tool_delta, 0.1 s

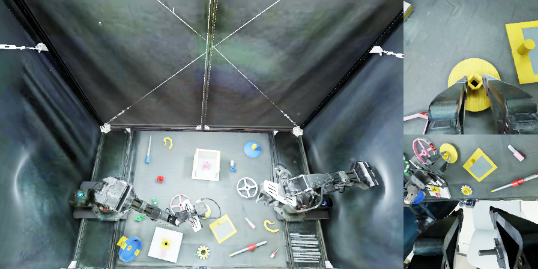R 275 921 170, -43 90 -10, 87 38 -31, 32. L 49 1201 177, 63 71 31, 45 -1 -89, 17. Camera 1236, 3 89 46, 100 -3 0

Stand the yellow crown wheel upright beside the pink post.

R499498500500500499501 L502500498500500500488
